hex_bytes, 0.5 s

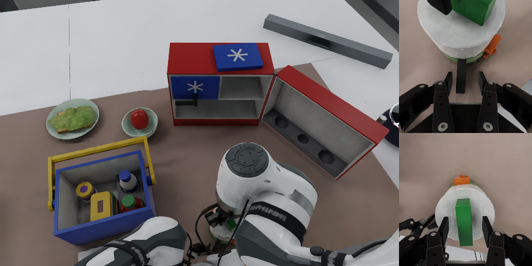R 82 719 198, 0 100 0, 88 0 48, 50. L 53 802 122, 19 88 43, 91 0 -41, 46. Camera 834, 0 83 55, 100 0 0

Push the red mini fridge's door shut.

818A3C5747F77F9827E948147E66148008008006D7
